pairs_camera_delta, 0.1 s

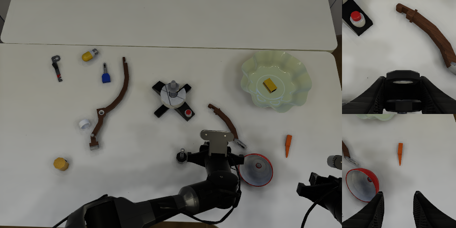R 324 141 628, 9 -21 97, 98 19 -5, 27. L 118 91 825, 4 -31 95, 100 5 -3, 32. Camera 863, 0 -38 -93

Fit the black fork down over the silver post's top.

R: rotation rx=+0.1 ry=+0.0 rz=+0.1 grip=+1 | L: position x=+1 y=+0 z=-3 rotation rx=+0.0 ry=-0.3 rz=-0.2 grip=-32
